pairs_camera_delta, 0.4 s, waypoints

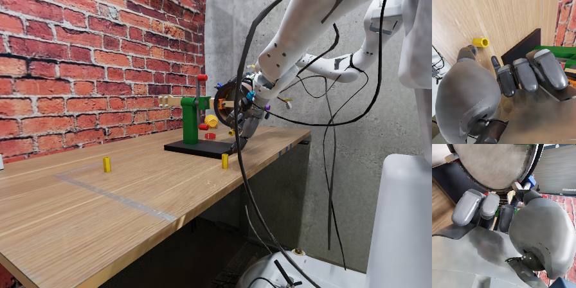R 35 -223 970, -34 41 -85, 53 -66 -53, 0, tips -53 -160 221, -56 -165 221, -30 -140 134, -6 -137 139, 10 -146 127. L 53 12 756, -64 77 9, -11 -21 97, 35, tips -61 148 219, -60 193 219, -28 153 120, -7 157 116, 12 161 110. Camera 242, 0 -98 -22

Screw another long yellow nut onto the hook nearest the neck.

R: position x=+0 y=+0 z=+0 rotation rx=+0.1 ry=+0.1 rz=+0.0 middle middle_x=+0 middle_y=+0 middle_z=+0 | L: position x=-23 y=+28 z=+5 rotation rx=+0.5 ry=-0.5 rz=+0.1 grip=+2 thumb thumb_x=+0 thumb_y=+0 thumb_z=+0 index index_x=+0 index_y=+0 index_z=+0 middle middle_x=+0 middle_y=+0 middle_z=+0 ring ring_x=+0 ring_y=+0 ring_z=+0
